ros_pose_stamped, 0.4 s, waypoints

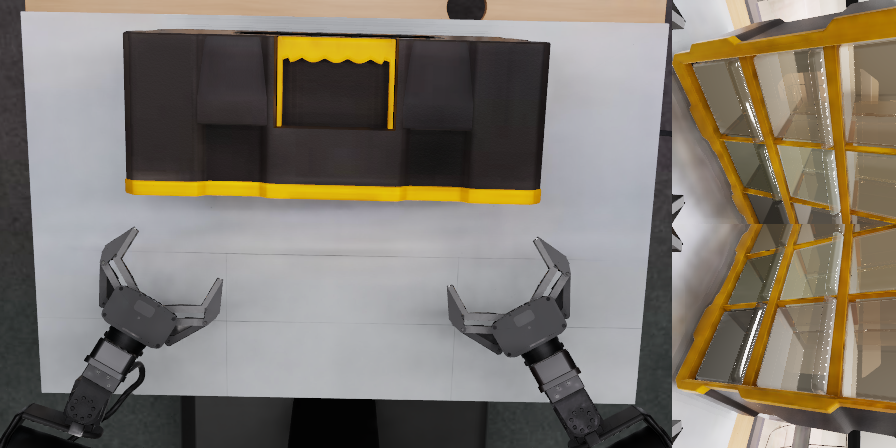R 253 -173 115, 81 49 -32, 51 -86 0, 107. L 256 180 117, 82 -49 -31, -51 -86 0, 107. Camera 515 4 1173, -21 0 -98, 2 -100 0
right_pose: {position: {x: 0.2532, y: -0.1727, z: 0.1153}, orientation: {x: -0.784, y: -0.216, z: -0.561, w: 0.156}}
right_gripper: {position: 0.1066}
left_pose: {position: {x: 0.2558, y: 0.1803, z: 0.1173}, orientation: {x: 0.782, y: -0.213, z: 0.564, w: 0.156}}
left_gripper: {position: 0.1066}

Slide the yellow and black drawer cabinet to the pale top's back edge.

right_pose: {position: {x: 0.2508, y: -0.1726, z: 0.1140}, orientation: {x: -0.783, y: -0.220, z: -0.559, w: 0.159}}
left_pose: {position: {x: 0.2516, y: 0.1811, z: 0.1139}, orientation: {x: 0.783, y: -0.220, z: 0.559, w: 0.159}}
